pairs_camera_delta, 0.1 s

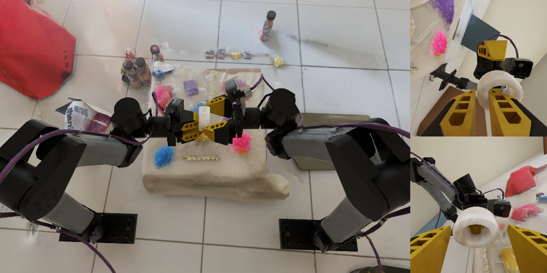R 7 -48 614, -100 0 3, 2 -66 75, 87. L -14 -28 626, 100 -3 6, 2 -74 -67, 16. Camera 962, 0 -31 -95

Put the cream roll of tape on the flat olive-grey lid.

R: position x=+0 y=-2 z=-3 rotation rx=+0.9 ry=-0.3 rz=+0.1 grip=-5 | L: position x=+0 y=+0 z=+0 rotation rx=+0.0 ry=-0.1 rz=-0.1 grip=-16
